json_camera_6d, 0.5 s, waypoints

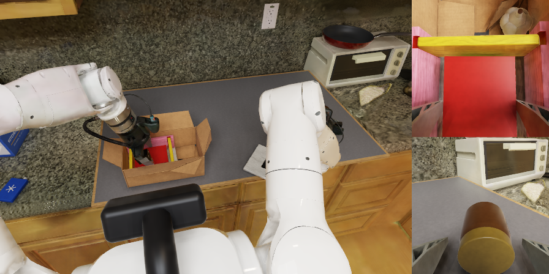R 441 -70 1010, 38 -43 82, 92 27 -28, 78. L -174 56 827, 28 60 75, 21 73 -65, 70. Camera 735, 0 -72 -69
{"right": {"position": [0.441, -0.070, 1.010], "rotation": [0.097, -0.860, -0.501, 0.920, 0.270, -0.285], "gripper": 0.078}, "left": {"position": [-0.174, 0.056, 0.827], "rotation": [0.937, -0.339, -0.081, 0.206, 0.728, -0.654], "gripper": 0.070}}

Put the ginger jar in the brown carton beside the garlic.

{"right": {"position": [0.440, -0.070, 1.010], "rotation": [0.097, -0.860, -0.501, 0.920, 0.270, -0.285], "gripper": 0.078}, "left": {"position": [-0.170, 0.054, 0.834], "rotation": [0.946, -0.320, -0.045, 0.198, 0.683, -0.703], "gripper": 0.029}}
